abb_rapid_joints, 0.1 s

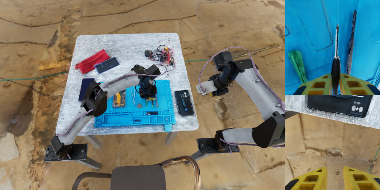R joints 10 75 70 -76 0 -94, 235 -361 175, 16 2 -99, 96 24 16, 19. L joints -54 148 135 -65 17 -54, 283 -68 31, -11 -33 -94, 0 -94 33, 8. Camera -170 13 876, 49 -3 -87, -5 -100 0
T_ROB_R: MoveAbsJ [9.6,74.6,69.6,-75.6,0.2,-94.3], vmax, fine, tool0;
T_ROB_R: g_MoveTo 18.8;
T_ROB_L: MoveAbsJ [-53.7,148.4,134.8,-64.6,16.5,-54.3], vmax, fine, tool0;
T_ROB_L: g_MoveTo 8.3;

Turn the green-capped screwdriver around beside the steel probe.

T_ROB_R: g_MoveTo 18.9;
T_ROB_L: MoveAbsJ [-53.6,149.2,135.0,-64.8,16.3,-54.1], vmax, fine, tool0;
T_ROB_L: g_MoveTo 0.0;
